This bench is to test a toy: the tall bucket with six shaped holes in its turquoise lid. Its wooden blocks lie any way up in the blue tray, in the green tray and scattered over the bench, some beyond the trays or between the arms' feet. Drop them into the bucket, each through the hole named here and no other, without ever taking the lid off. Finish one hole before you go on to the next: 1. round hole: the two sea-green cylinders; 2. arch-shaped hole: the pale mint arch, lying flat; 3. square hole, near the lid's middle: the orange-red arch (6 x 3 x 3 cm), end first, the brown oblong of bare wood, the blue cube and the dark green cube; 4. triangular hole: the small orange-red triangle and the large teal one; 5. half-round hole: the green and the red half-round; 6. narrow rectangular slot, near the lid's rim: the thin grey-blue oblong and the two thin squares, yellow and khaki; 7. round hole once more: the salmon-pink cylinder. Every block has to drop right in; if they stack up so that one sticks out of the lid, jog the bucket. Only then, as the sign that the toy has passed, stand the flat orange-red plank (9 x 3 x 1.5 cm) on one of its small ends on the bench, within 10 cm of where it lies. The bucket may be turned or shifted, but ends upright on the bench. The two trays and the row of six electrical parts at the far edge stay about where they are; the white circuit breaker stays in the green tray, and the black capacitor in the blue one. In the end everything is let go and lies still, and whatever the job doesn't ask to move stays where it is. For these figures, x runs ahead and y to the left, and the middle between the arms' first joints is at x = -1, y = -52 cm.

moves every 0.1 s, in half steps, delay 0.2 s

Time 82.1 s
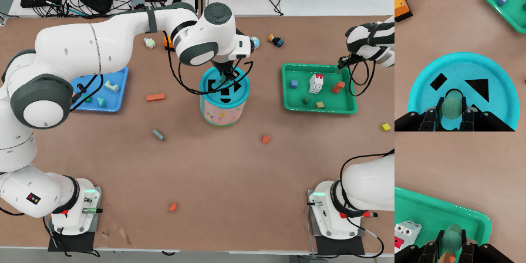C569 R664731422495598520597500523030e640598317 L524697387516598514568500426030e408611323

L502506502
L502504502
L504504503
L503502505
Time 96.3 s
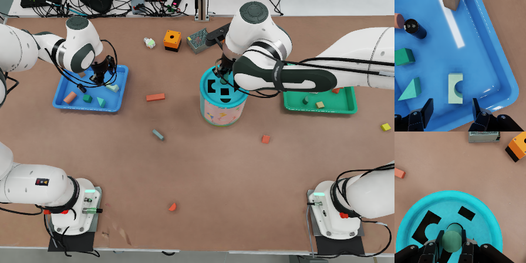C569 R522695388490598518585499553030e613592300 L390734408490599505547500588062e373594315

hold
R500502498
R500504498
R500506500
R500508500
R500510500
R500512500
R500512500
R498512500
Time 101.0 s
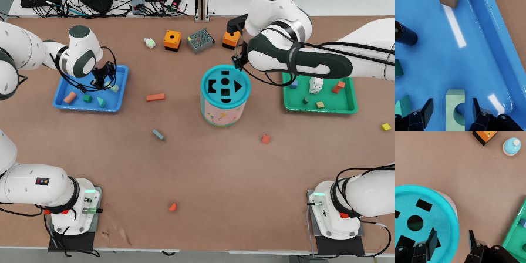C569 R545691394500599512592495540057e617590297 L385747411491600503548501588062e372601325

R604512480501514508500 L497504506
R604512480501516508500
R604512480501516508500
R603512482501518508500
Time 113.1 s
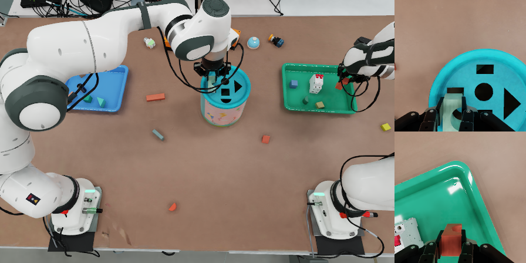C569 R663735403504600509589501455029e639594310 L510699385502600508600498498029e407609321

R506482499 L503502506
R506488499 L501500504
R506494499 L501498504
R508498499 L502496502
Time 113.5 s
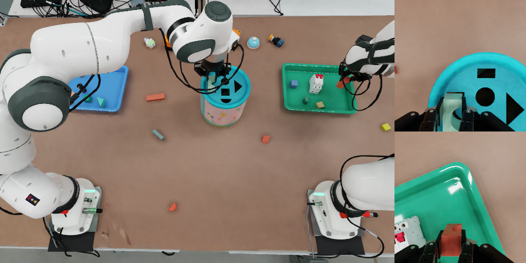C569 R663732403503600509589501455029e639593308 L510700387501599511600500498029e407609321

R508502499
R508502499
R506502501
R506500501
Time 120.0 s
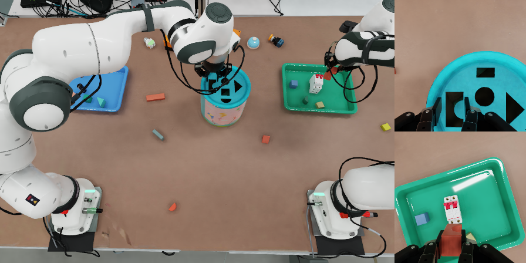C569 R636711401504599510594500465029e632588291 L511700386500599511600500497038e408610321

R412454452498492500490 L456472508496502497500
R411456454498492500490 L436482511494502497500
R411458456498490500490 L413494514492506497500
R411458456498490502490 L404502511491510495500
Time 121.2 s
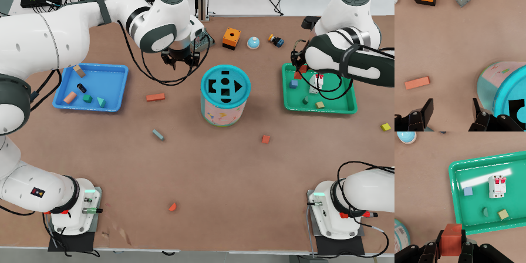C569 R598696392504599511598498479029e628586278 L482696395502600510599500489062e392597314

R400462462497492504490 L415512504498518488500
R402464462495492503490 L415512504498518488500
R402466462495494503490 L414512506500520488500
R400468464495494505490 L414512508500520488500
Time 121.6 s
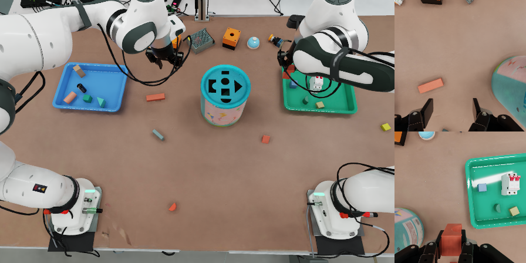C569 R583691389504599512599498484029e626586277 L466698398505600507598496479063e385593309

R400472466495492505490 L416512511502520488500
R397478468493492505490 L414512512502518486500
R395482470494492503490 L413512514502518486500
R393486473492492503490 L415512515504518486500
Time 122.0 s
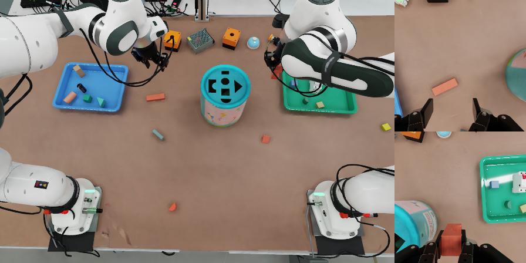C569 R569686386503599514599498488029e625586277 L452701400509599506595493470063e381591305

R390492475492492503490 L415512517506520487500
R392494477492492503490 L415512517506520487500
R394496479492492501490 L417512515506518489500
R400502480494492499490 L415512517508518489500
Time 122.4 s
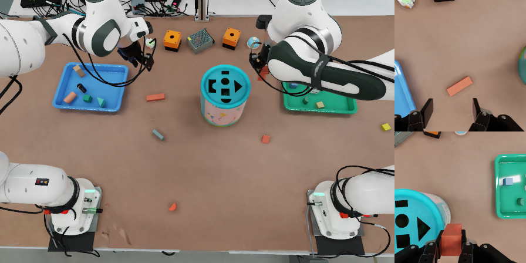C569 R555683382502599514600499492029e623587279 L438704403513599505591490461063e378590302

R402504481494492499490 L417512519508518487500
R406508481494492499490 L417512519510518487500
R416512482494492499490 L415512519510518487500
R426516484494494499490 L415512519512518487500
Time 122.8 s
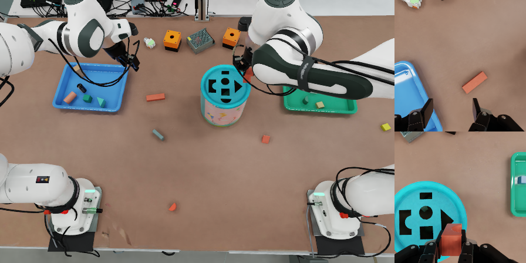C569 R541682379500599514600500496029e620587284 L424707406517598505587487452063e376589301

R433518485494494499490 L417512519512516489500
R443520486494496497490 L416512521512516489500
R451522487496496497490 L416512521514516490500
R457524488496496499490 L418514523514514490500
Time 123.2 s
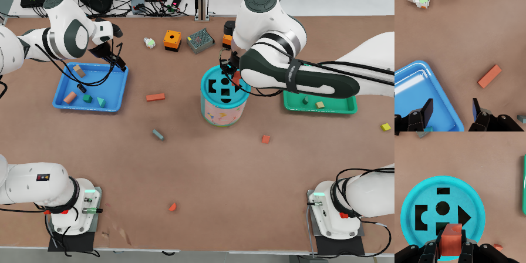C569 R531684378500599513600500499029e617589289 L410710408522597507581486443063e373589301

R463524487 L416516523514514490500
R469524490 L416518525514514490500
R471524492 L418520527515514492500
R475522493 L417524531515512492500
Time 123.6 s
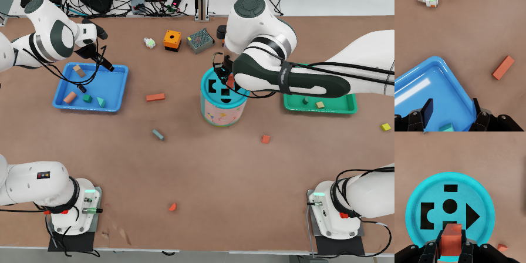C569 R527687377500599513600500500029e615590292 L398712411525596509576486437063e371589301

R477522493 L417528533515512492500
R479520493 L419530533513510492500
R481520493 L415534535513510492500
R483518494 L414534539515508494500
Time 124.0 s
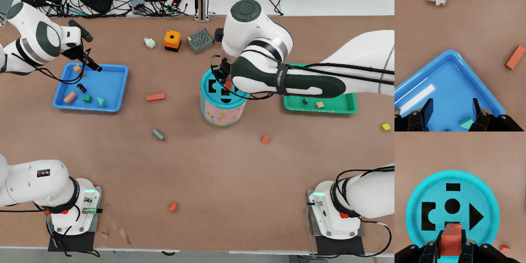C569 R525690376500599512600500500029e614590294 L383714413528595514571489430063e368589302

R483518492 L415532543515508494500
R485516492 L415532545515508494500
R485514490 L415532547515508494500
R487514490 L415534549515506494500
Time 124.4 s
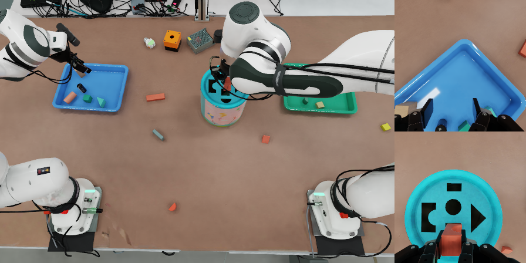C569 R525692377500599512600500500029e614591295 L370718415530594517567492426063e365590306

R487514490 L413536549515504494500
R487516490 L417538547515504496500
R487516490 L432532543513502496500
R489516488 L442530543511500495500
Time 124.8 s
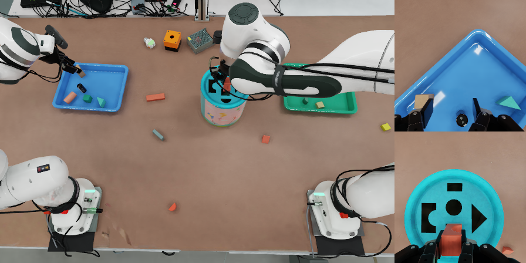C569 R524693377500599512600500500029e613591296 L357722418532592521564495423063e361592310

R489516488 L450528540510500497500
R489516488 L456524538510500497500
R491516489 L461524535508498497500
R491516489 L465522532506496497500
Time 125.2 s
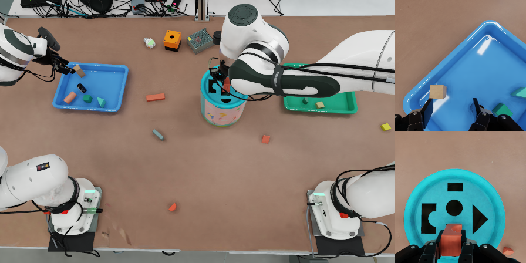C569 R524693377500599512600500500029e613591297 L348726420532592523563498422063e357595314

R491516489 L470522530506496497500
R492516487 L474520529506496497500
R492514487 L476522527506496497500
R492512487 L478524525506496497500
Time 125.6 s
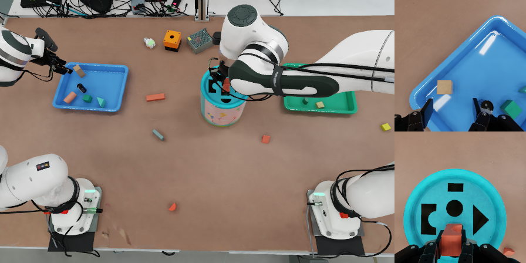C569 R524694377500599512600500500029e613591297 L344728422532592524563498423063e355596316

R494512487 L478524525506496497500
R494510487 L483522524506496497500
R493510489 L485516524506498497500
R495506491 L489512523505498497500
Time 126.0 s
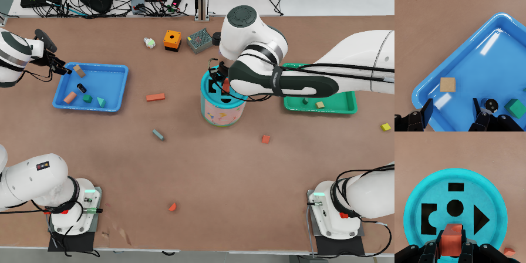C569 R523695377500599512600500500029e613592297 L342729423532592525564499423063e354597317

R499504496 L489510521505498497500
L491510521505498497500
L491510519505498497500
L492510517
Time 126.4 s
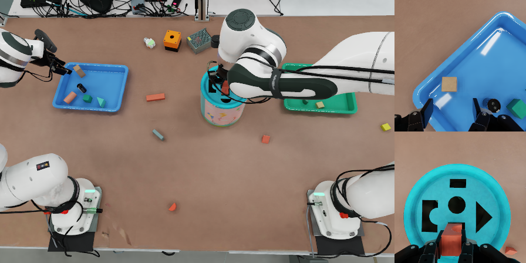C569 R523696375500599512600500501029e613592297 L341730423532591525564499423063e354598318

L494508513
L497504508
L501500504
L504496501
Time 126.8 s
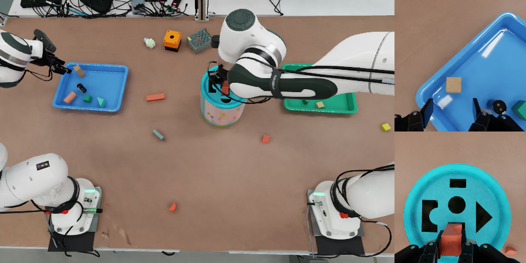C569 R523696375500599512600500501029e613592297 L340732425533591527565499424063e353599320

L504496499
L505496497
L503496496
L501496496
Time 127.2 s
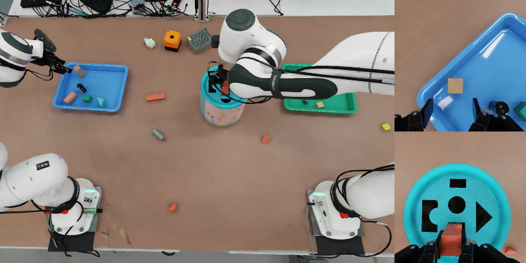C569 R523696375500599512600500501029e613592297 L340732426533591527565499424063e352599321

L501496496
L501496496
L501496496
L501498496
L501498496
R502498498 L501498496
R505498497500502500490 L501498496
R505498497 L501498496
R505500497 L501498494
R505500497 L501498494
R505500497 L501500494
R505500497
R505500497
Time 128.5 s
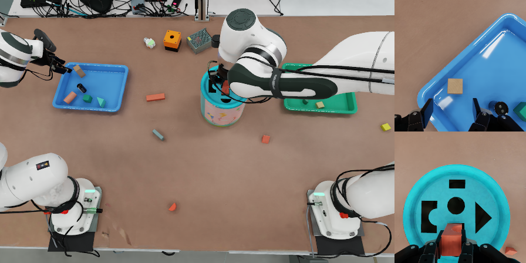C569 R523696376500599512600500500029e613592297 L340731426533590527565500424063e352599320

R503498496
R503498496
R503498496
R503496496
R502496498
R502496498
R502496498
R502496498
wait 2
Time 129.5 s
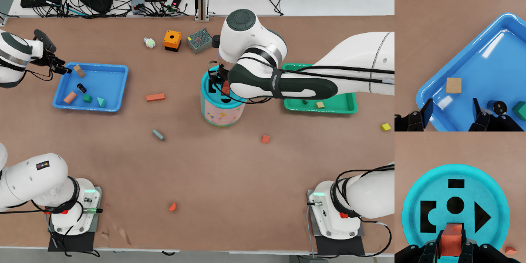C569 R523696375500599512600500500029e613592297 L340731425533591527565499424063e352599320

hold
hold
hold
hold
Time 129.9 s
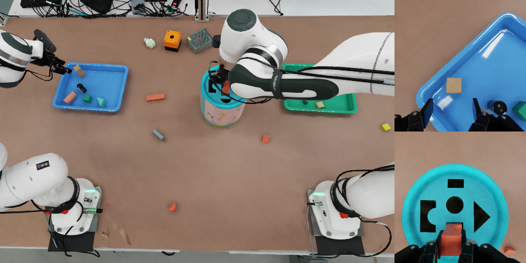C569 R524696375500599512600500500029e613591297 L340731425533591527565499424063e352599320

R498504500
R498506500
R498508500
R498508500
R498510500
R498510502
R498510502
R496512501
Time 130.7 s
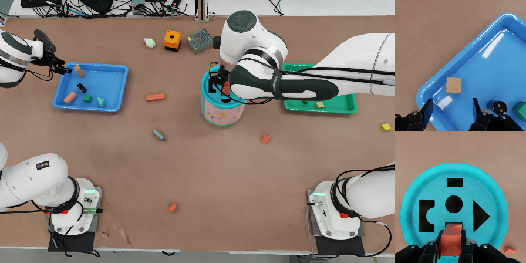C569 R524697375500599512600500500029e613591297 L340731425533591527565499424063e352599320

R495512503
R495512503
R495510503
R495508503
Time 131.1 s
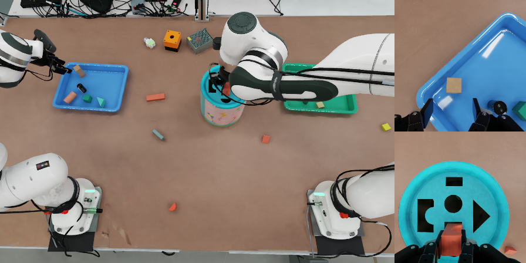C569 R524698375500599512600500500029e613591297 L340731425533591527565499424063e352599320

R495508503
R495508503
R495508503
R495506503
R495506503
R495506503
R495506503
R495504503
R495504503
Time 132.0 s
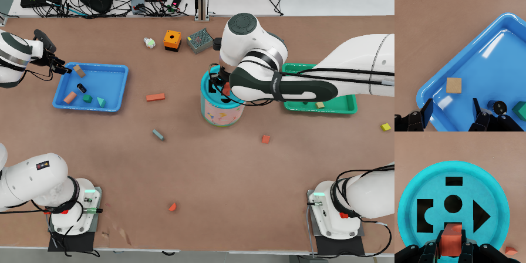C569 R524698375500599512600500499029e613591297 L340731425533591527565499424063e352599320

R495500503
R495498503
R495496503
R495496503
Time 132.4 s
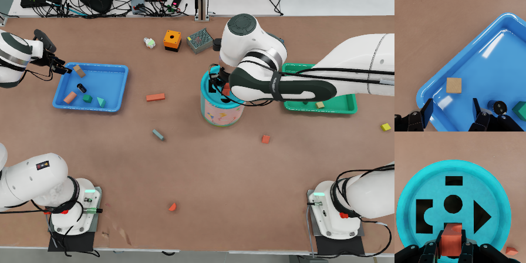C569 R524699375500599511600500499029e613592297 L340731425533591527565499424063e352599320

R495496503
R497498504
hold
hold
hold
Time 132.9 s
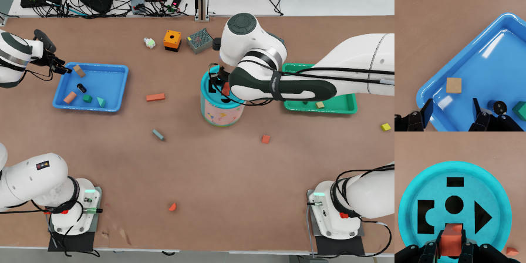C569 R524699375500599512600501499029e613592297 L340731425533591527565499424063e352599320

hold
hold
hold
hold
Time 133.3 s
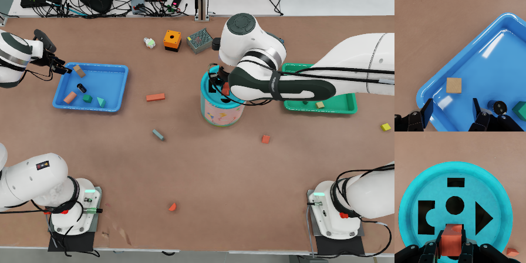C569 R523699375500599512600500500029e612592298 L340731425533591527565499424063e352599320

R502500498 L503502505
R502502498 L509506509
R502502498498500498514 L512512514
R502502498498500498509 L516518516
R500502500500500500509 L516524518
R498500500500500500505 L516528518
L514528518
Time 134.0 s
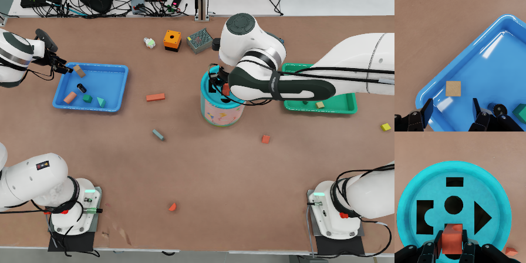C569 R524699375501599511600499500037e612592298 L342732426533590527564500423063e352599320

L514526518
R500492500 L514524518
R500482500 L512522516
R500462500 L512522516
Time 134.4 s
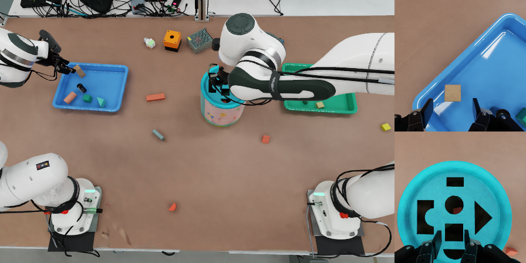C569 R524699375501599511600499500038e612592298 L344735428533591527564500423063e352601323

R500446498 L512522514
R525442505498498500500 L512524514
R551444509498494500500 L512524514500498498500
R577460515496486501500 L512524514
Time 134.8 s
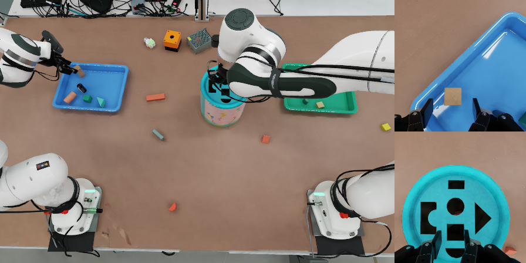C569 R523695376501599512600499499038e613592298 L344737429533591527564500423063e351602324

R593474515494480503500 L510524514
R601488512494476503523 L509524511
R606498506494474503523 L509524511500502500500
R605504502493470505522 L509524511
